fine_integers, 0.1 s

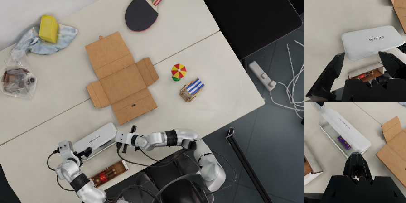R 320 109 61, 53 56 -63, 73 -68 1, 0. L 334 274 90, 23 -32 -92, -12 -95 30, 82. Camera 223 -8 1354, 12 -7 -99, -50 -87 0
32025,10926,6052,-23573,-10281,-11192,0,33376,27442,8969,27982,-1142,3541,8184

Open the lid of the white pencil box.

32232,10920,6433,-23554,-10214,-11268,0,33376,27442,8969,27982,-1142,3541,8249
